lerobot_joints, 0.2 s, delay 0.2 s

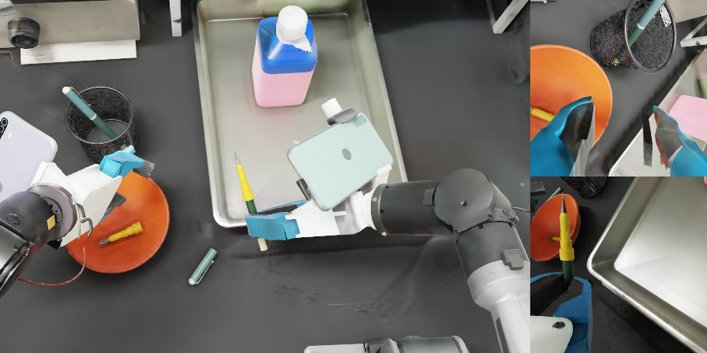R joints -3 60 -36 47 63 91, 213 -99 110, 31 58 -75, 42 -79 -44, 9. L joints -32 69 -53 16 44 35, 300 66 111, 54 -26 -80, 62 -52 58, 32. Camera 4 3 866, 34 -15 -93, -18 -98 9
{"right_j1.pos": -3.1, "right_j2.pos": 59.9, "right_j3.pos": -36.5, "right_j4.pos": 46.6, "right_j5.pos": 63.3, "right_j6.pos": 91.2, "right_grip.pos": 8, "left_j1.pos": -31.6, "left_j2.pos": 68.6, "left_j3.pos": -52.8, "left_j4.pos": 15.8, "left_j5.pos": 44.3, "left_j6.pos": 35.1, "left_grip.pos": 28}

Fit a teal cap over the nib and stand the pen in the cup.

{"right_j1.pos": -3.1, "right_j2.pos": 59.9, "right_j3.pos": -36.5, "right_j4.pos": 46.6, "right_j5.pos": 63.3, "right_j6.pos": 91.2, "right_grip.pos": 0, "left_j1.pos": -23.7, "left_j2.pos": 68.5, "left_j3.pos": -52.7, "left_j4.pos": 12.7, "left_j5.pos": 49.4, "left_j6.pos": 23.0, "left_grip.pos": 29}
